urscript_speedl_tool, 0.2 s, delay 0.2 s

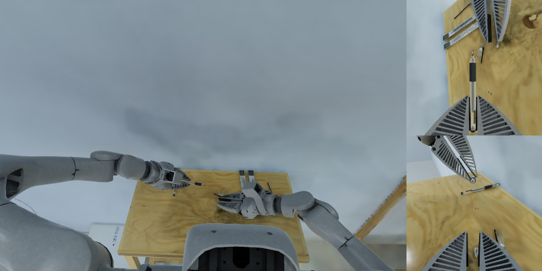R 84 902 556, -76 54 37, 45 1 89, 18. L -53 858 618, 55 75 36, -19 54 -82, 9. Camera 946, 1 69 72, 100 -2 0

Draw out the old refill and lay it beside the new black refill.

speedl(in_tool([0.157, -0.006, 0.035, -0.01, -0.40, 0.00]), a=5) # right
rq_move(216) # right
speedl(in_tool([0.000, 0.000, 0.000, 0.00, 0.00, 0.00]), a=5) # left
rq_move(244) # left
